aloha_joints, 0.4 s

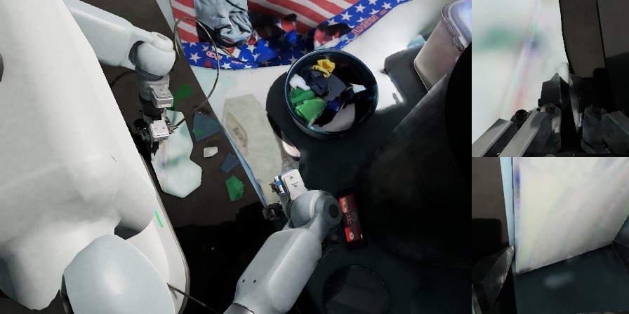R joints -56 64 -6 78 -38 -19 -61, 335 -122 6, 1 28 -96, 100 -2 1, 91. L joints 79 -51 1 -90 24 8 68, 70 150 24, -37 -43 -82, -93 13 35, 9. Camera 134 -249 1103, 13 26 -96, 90 -44 0
[1.387, -0.895, 0.013, -1.574, 0.417, 0.147, 1.194, 0.09, -0.970, 1.119, -0.110, 1.367, -0.658, -0.329, -1.059, 0.90]

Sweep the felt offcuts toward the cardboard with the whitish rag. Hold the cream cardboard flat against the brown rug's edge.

[1.328, -0.901, 0.084, -1.559, 0.397, 0.187, 1.199, 0.00, -0.971, 1.119, -0.110, 1.367, -0.658, -0.328, -1.057, 0.86]
